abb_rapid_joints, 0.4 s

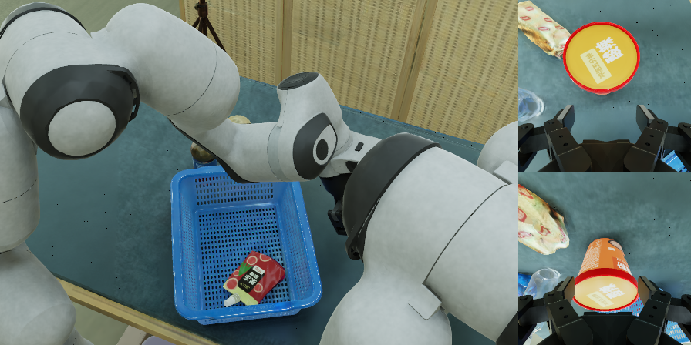R joints 3 1 -27 -142 38 127 1, 427 -340 157, 6 50 -87, -99 13 0, 70. L joints -19 16 -20 -127 -42 152 47, 441 -159 153, -4 -47 -88, -100 6 1, 70. Camera -225 -236 1062, 59 26 -77, 40 -91 0
T_ROB_R: MoveAbsJ [3.3,1.4,-26.7,-141.6,37.7,127.0,1.1], vmax, fine, tool0;
T_ROB_R: g_MoveTo 70.3;
T_ROB_L: MoveAbsJ [-19.0,16.0,-20.0,-127.4,-41.9,152.3,46.6], vmax, fine, tool0;
T_ROB_L: g_MoveTo 70.1;

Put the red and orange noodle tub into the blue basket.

T_ROB_R: g_MoveTo 70.0;
T_ROB_L: MoveAbsJ [-17.9,17.9,-20.8,-124.6,-42.3,150.2,50.8], vmax, fine, tool0;
T_ROB_L: g_MoveTo 70.3;
